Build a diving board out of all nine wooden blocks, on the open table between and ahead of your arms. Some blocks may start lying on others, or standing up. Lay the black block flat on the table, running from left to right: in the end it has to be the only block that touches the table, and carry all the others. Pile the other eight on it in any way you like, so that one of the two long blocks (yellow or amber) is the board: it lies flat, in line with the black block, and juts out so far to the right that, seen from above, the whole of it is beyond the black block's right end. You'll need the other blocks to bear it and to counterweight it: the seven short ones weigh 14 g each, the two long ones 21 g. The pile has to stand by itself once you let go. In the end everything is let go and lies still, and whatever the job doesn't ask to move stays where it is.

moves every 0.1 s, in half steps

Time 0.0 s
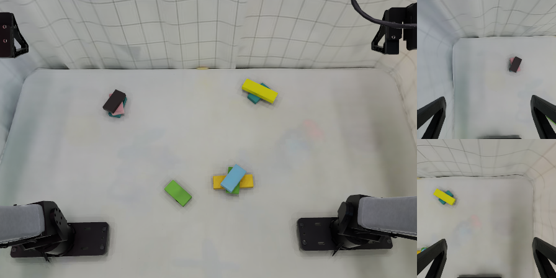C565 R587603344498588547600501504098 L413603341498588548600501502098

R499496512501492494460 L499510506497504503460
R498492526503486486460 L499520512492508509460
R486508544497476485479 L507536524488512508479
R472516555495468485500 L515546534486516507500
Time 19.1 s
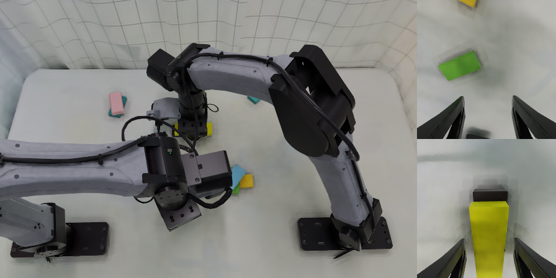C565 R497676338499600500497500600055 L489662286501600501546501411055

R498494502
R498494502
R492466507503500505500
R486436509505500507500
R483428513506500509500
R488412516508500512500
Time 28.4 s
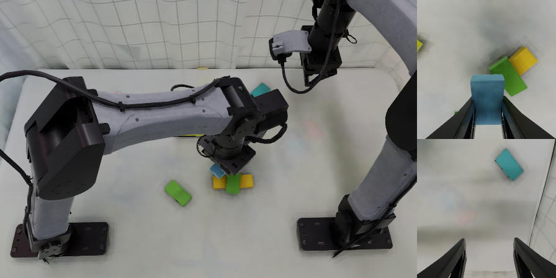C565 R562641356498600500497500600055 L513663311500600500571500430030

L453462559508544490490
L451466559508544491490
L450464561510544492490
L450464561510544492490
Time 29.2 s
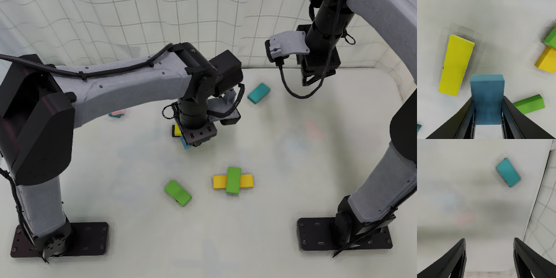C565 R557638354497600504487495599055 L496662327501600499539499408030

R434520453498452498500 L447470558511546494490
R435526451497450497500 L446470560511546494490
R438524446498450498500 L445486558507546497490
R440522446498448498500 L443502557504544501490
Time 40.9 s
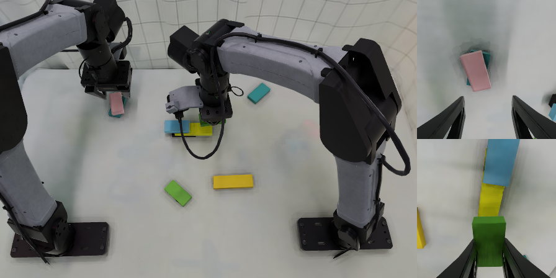C565 R508662339499600501484499599030 L447663355499600502600500505055

R478500544505534507490 L462510516500456500500
R480498537505526507490 L468512507498464500500
R481500522505516507490 L481514504498476500500
R484502515503510505490 L489512502500486500500
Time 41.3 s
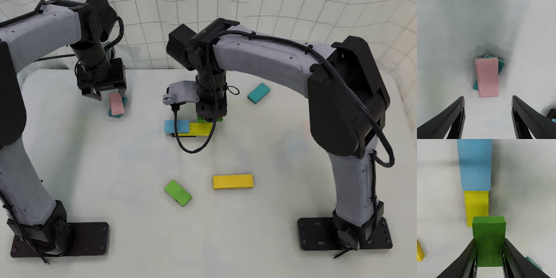C565 R507664342498600501496499600030 L443665357499600502598500521055

R491504506 L493512503500492500500
R493508503500502502490 L494510501500494500500
R494510499 L494510501
R499516494497500497490 L494510501
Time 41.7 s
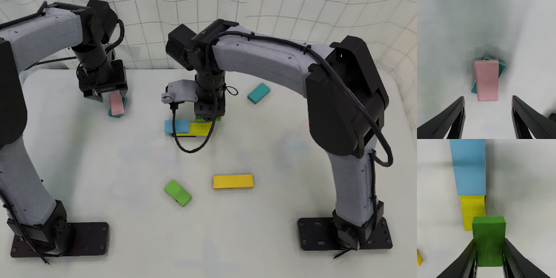C565 R506665342497600502497498600030 L443666357500600502597500523055

R502520490 L496510501
R502518492 L496508501
R501510494 L494504501
R499506496 L494502501
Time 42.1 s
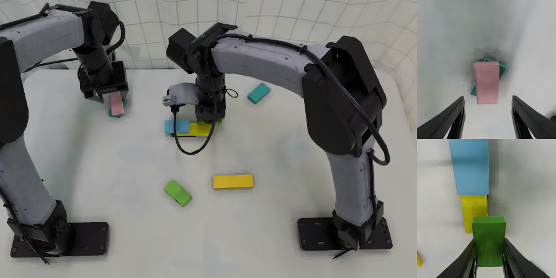C565 R507667342499600501498499600030 L444668357500600502597500524055

R497504495 L494500501
R497504495 L494500501
R497502497 L492500500
R497502497 L492500500
R497502497 L494500501
R497502497 L494500501
R497502497 L494500501
R497502497 L494498501
R497502497 L493498503
L493498503
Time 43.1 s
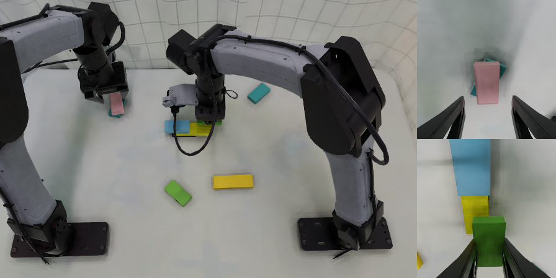C565 R507668341499600501498499600030 L443668357500600502597500524055

L493498503
L493498503
L493498503
R491502492 L495510503
R485504484 L497518503500496502500
R484506480 L498524502
R489510483 L497524497
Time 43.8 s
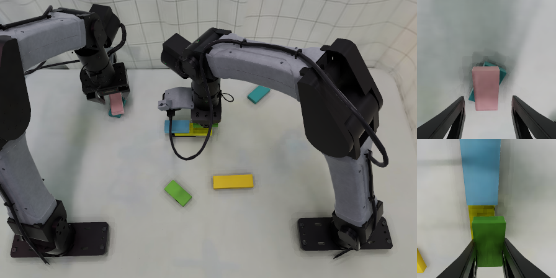C565 R504668339498600501497499600030 L444670358500600502597500525055

R494514489 L498520498
R498518491 L498518498
R500516492 L498516498
R501516494 L497516497
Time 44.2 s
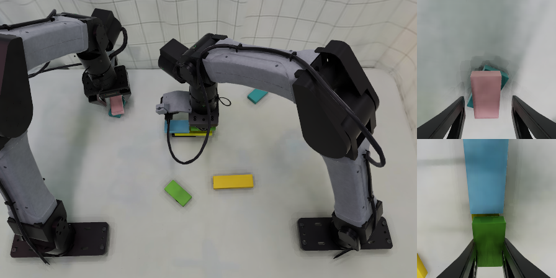C565 R503670338498600501497499600030 L444673358500600502597500526055

R503514497 L498516500
R502512498 L498510500
R505508497 L497506497
R505504497 L497502497
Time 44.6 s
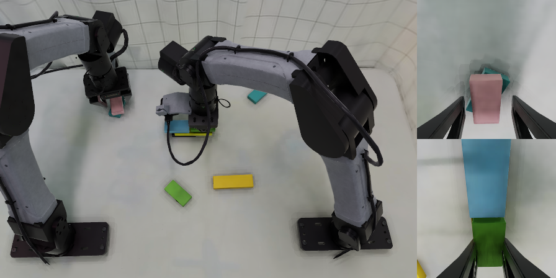C565 R503671338499600501497499600030 L444675358499600501597500526055

R503502497 L497502497
R502502498
hold
hold
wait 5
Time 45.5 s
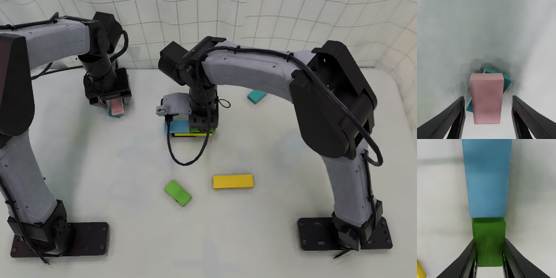C565 R503672338499600501497499600030 L444675357499600501597500526055

R502502498500500500526 L500498502502502500460
R502500498500500500526 L500498502502502500460
R500498500500500500521 L500498502500502500467
L500498500500502500472
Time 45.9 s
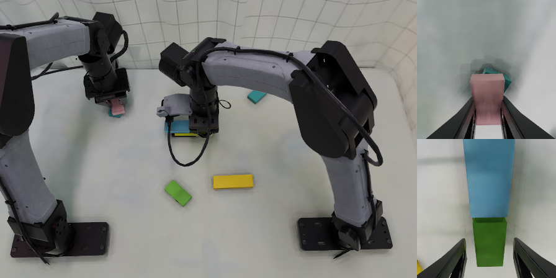C565 R503672338499600501497499600054 L444675357499600501597500526030

L500498502500502500472
L500498500500502500472
R492462507503500505500 L502470509506502499490
R488428510507500508500 L504442517511502498490
R508418528509490508500 L507420514511504498490
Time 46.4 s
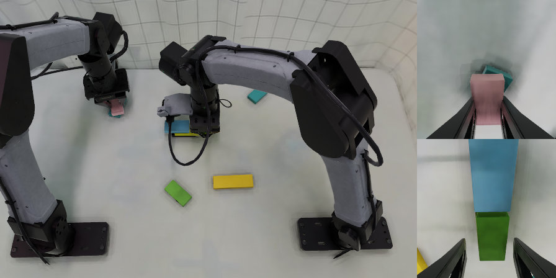C565 R504670337501600499497501600054 L443674356499600499597501526030

R524416548510480510500 L513400517513506497490
R533424548510476510500 L514402521515506497490
R546434561510468510500 L536410514515510495490
R553442558512462509500 L555420500513514497490
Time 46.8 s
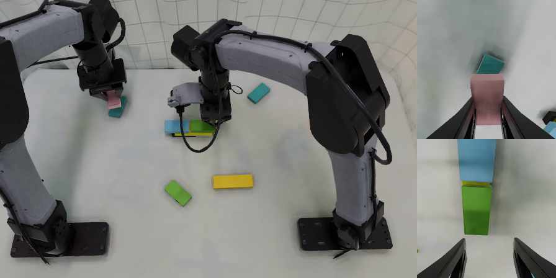C565 R511666344500600500488500599054 L445665356499600499597501524030

R552450552510460508500 L562426495513514497490
R559456549509458506500 L571432493515512495490
R566466547507454504500 L576438488513510495490
R559472539506458501500 L568446486511508494490
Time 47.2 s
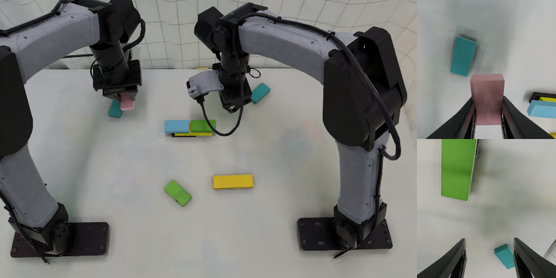C565 R520663352499600501471499596054 L456660352499600500599501515030

R556476545508456502500 L572458487509508496490
R554478554508454502500 L577466486507508495490
R548482553508460502500 L574468487507508495490
R551484556508458502500 L578474488509508496490
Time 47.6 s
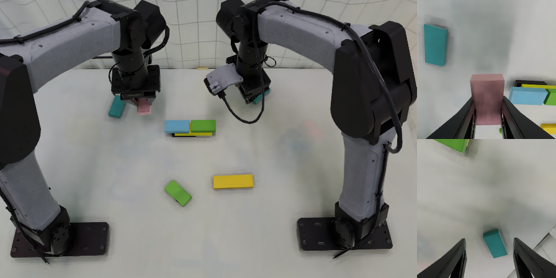C565 R530663359499600501455499589054 L467658348500600501600500509030

R551486558508456502500 L582480489509508494490
R549488558508460502500 L578482490508508493490
R547496557508460502500 L571492493507506495490
R542502552506462501500 L562500497505504495490
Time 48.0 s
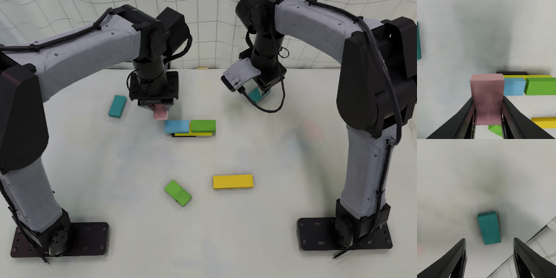C565 R538664365499600501440499580054 L477658344501600503600499504030

R537502549506464501500 L554504495505504497490
R526498540506472501500 L541500499505504497490
R511500527506480501500 L526502502503502497490
R503504517506486501500 L514506503502500498490
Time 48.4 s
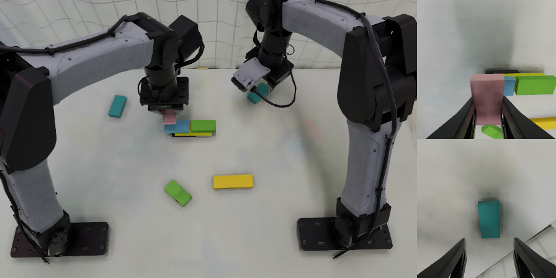C565 R542667369499600501431498573054 L482660343501600504600498503030

R500508510504490501500 L508512500500500500490
R504514501498494500500 L505516495
R507520495496496499500 L500518490495502503490
R508524493496496499500 L501520488495502505490
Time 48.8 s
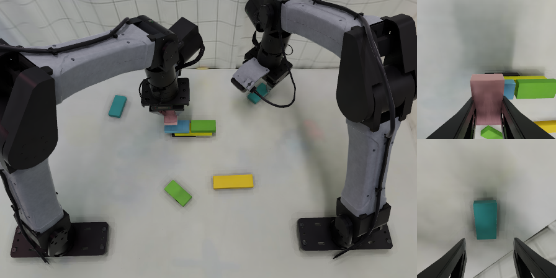C565 R542668370499600502430498571054 L482662343501600504600499503030

R506522493496496499500 L501518488495502503490
R506518493496496499500 L501518488
R505514495 L504512491
R505508497 L506506493
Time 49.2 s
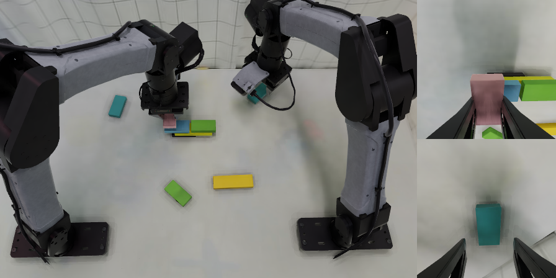C565 R542671369499600501430499571054 L481664342500600502600500503030

R504506499 L505504495
R504504499 L505504495
R504504499 L505504495
R504504499 L505504495
R504504499 L505504495
R504504499 L505502495
R504504499 L505502497
R506504499
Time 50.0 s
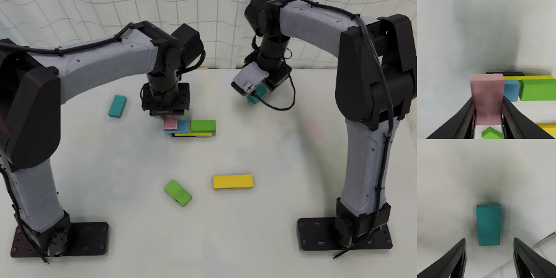C565 R542671369499600501429499571054 L482664341500600502600500502030

R504504499
hold
hold
hold
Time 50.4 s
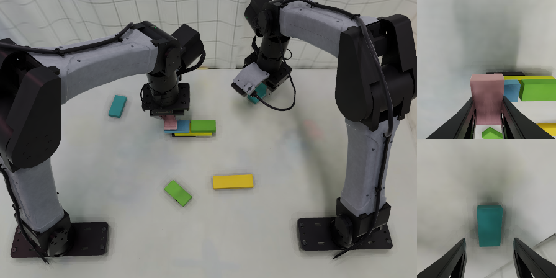C565 R542671369499600500429499570054 L482664341500600502600500502030

R500514500 L510502492
R500520500 L517504485
R500524498 L520506484500500502490
R500516498 L511506488
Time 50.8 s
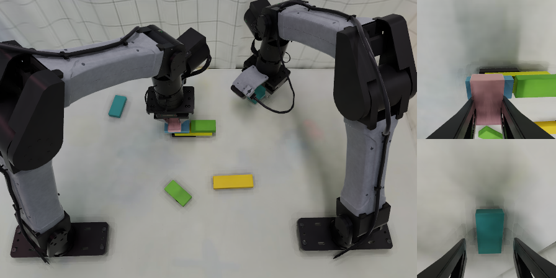C565 R542674369499600500428499570054 L485665339500600502600500501030

R500512500 L505510495
R498512502 L502510498
R498514502 L503514497
R500512500 L501514496
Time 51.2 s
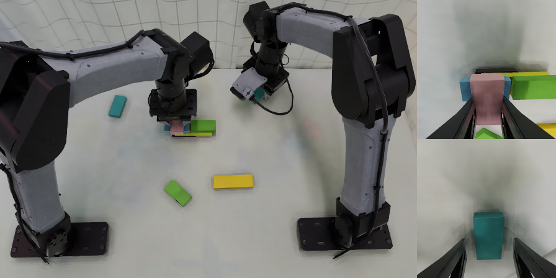C565 R542676369499600500428499570054 L486667339500600502600500502030

R500512500 L498514498
R498512500 L498516500
R500508500 L498512500
R500504498 L497508497
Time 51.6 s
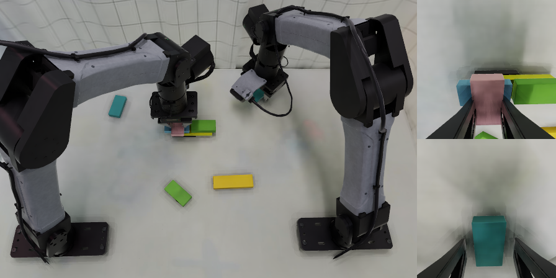C565 R542678369499600500428499570054 L486668339500600501600500502030

L496502499
hold
hold
R498498500500500500460 L498500500500500500526
R500500500500500500460 L498502500500500500526
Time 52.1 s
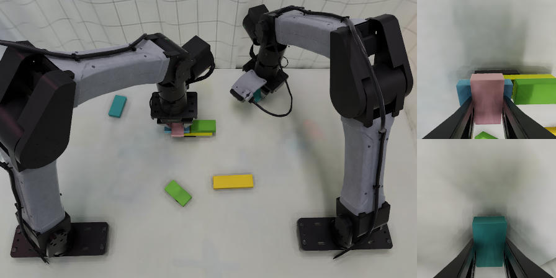C565 R542678369499600500428499570032 L486669338500600501600500502044

R500498500500500500467 L498502500500500500521
R500498500500500500470 L498500500
R500500500500500500470
R500500500500500500470
R496466507504500501490 L503470507505500497500
R493432515507500504490 L508440512508500493500
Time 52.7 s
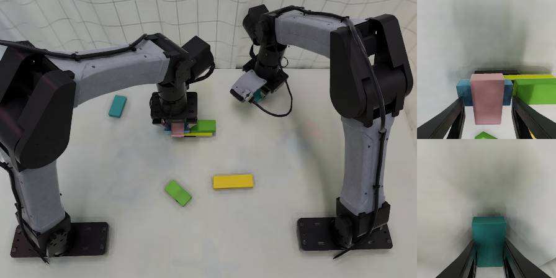C565 R542678369500600499428501570030 L485668338499600501600501502055

R486400509509512504490 L485424521508502493500
R477374511513526507490 L467412538510506492500
R465374501517536508490 L444424541510510492500
R450384495519538508490 L427440544510512492500
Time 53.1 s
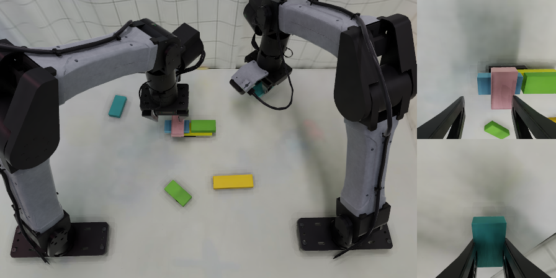C565 R541667366500600497436502577030 L479662341499600500600501502055

R444402484515538507490 L423456533509514496500
R443422469511540506490 L422468532509518496500
R444432457509546506490 L419476536509520496500
R452438459509542506490 L429478534509518498500
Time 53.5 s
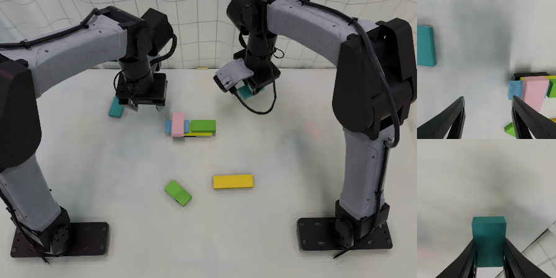C565 R533661360500600498449501586030 L467660346500600501600500498055

R448446456507542506490 L431478534509518498500
R447458452505544505490 L427480534509520498500
R453466453505542503490 L430480532509518498500
R448476454503542503490 L428492530506518499500
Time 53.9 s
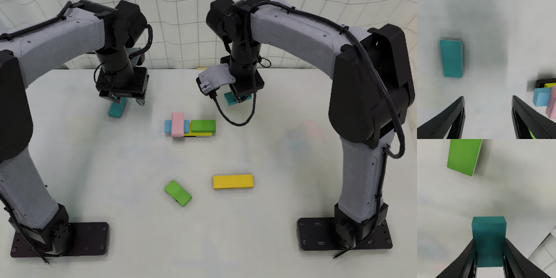C565 R524659353500600499465501594030 L456661351500600501600500492055

R445486460503544503490 L431506528504518499500
R444492464503542503490 L429516526502518500500
R448496464503540503490 L438524522500516502500
R455500470503536503490 L453528517500516502500
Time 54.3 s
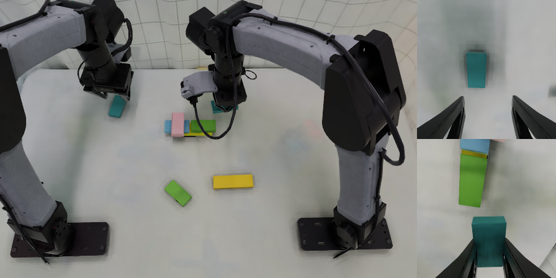C565 R515659346499600500481500598030 L447663355501600502599500487055

R463504474502534502490 L463530510498514502500
R471504475500528500490 L467524509498512502500
R478504481500522500490 L472516508500508500500
R482508488500516500490 L482514506500506500500
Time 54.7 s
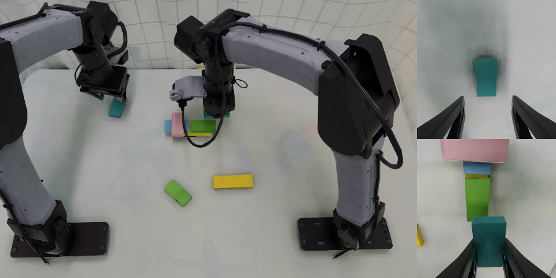C565 R511660342499600500492500600030 L443667356500600502599500483055

R487512493502512500490 L489514502
R491516496500508500490 L494516501
R493516494500506500490 L496518499
R491516494 L498516500
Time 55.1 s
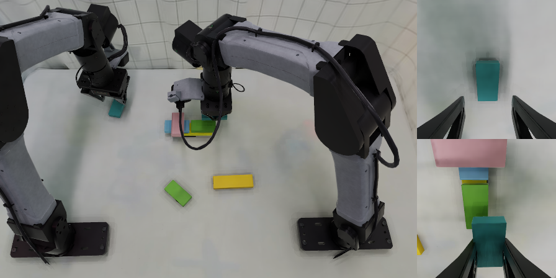C565 R510663342499600500495500600030 L443670357501600502598500483055

R491512494 L498514500
R493506494 L496508499
R493502494 L496506501
R495500495 L496504501
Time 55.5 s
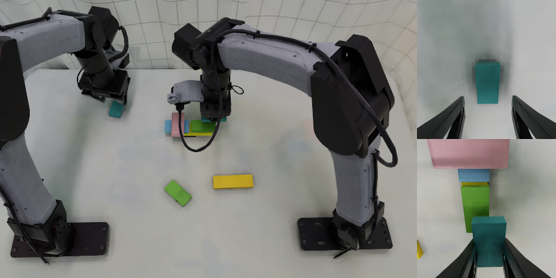C565 R510665342499600500496500600030 L443671357500600502598500483055

R495500495 L496502501
R495498495 L496502501
R493496496 L496502501
R493496496 L496502501
R493496496 L496502501
R493496496 L496502501
R493496496 L496502501
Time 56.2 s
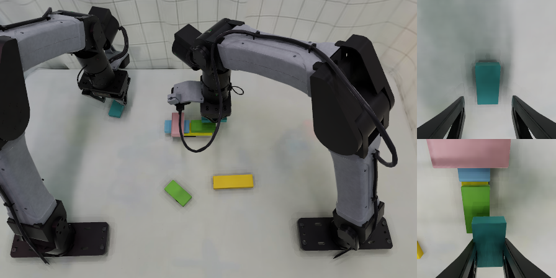C565 R510665342499600500496500600030 L443671357500600502598500483055

R493496496 L496500499
R494496499 L496500499
R496496501
R498496502
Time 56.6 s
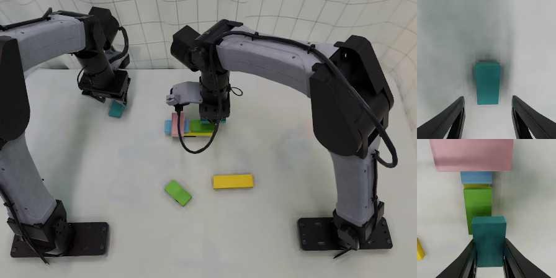C565 R509665341499600500497500600030 L443671357500600501598500482055

R498496502
R498496502
R498496502
R498496502
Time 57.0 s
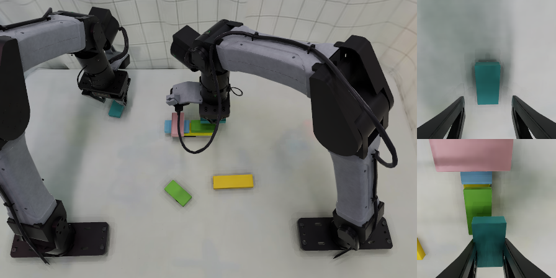C565 R509665341499600500497500600030 L443671357500600501598500482055

R498496502
R498496502
R498496502
R500496502
R491500494 L500510502
R486502489 L502520502
R483504484 L502524500500498502500
R490504490 L501520496
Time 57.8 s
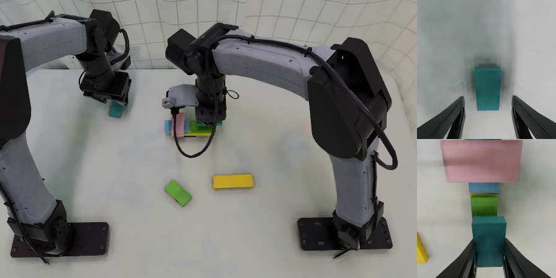C565 R507665339498600501496499600030 L443673357501600502598500482055

R495510493 L498518498
R499514496 L498516502
R499520494 L498520500
R504522491 L498518498
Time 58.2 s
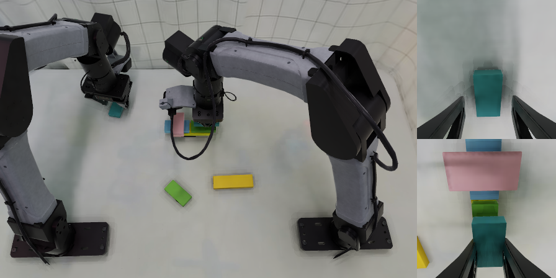C565 R505666339497600502496498600030 L443676357501600502598500482055

R506524493 L498518500
R508524493 L498516502
R507520495 L498514500
R509518496 L498510498
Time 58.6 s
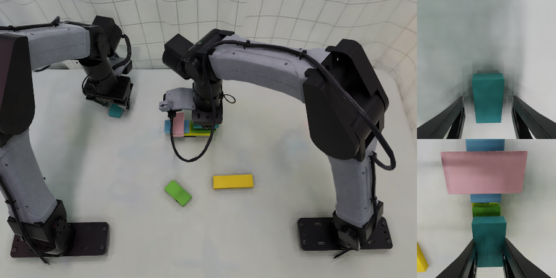C565 R505667339497600502497498600030 L443678357501600502598500482055

R507514495 L498506500
R507514495 L498504500
R507514495 L498504500
R507514495 L498504500
R507512495
R507510495 L498504500
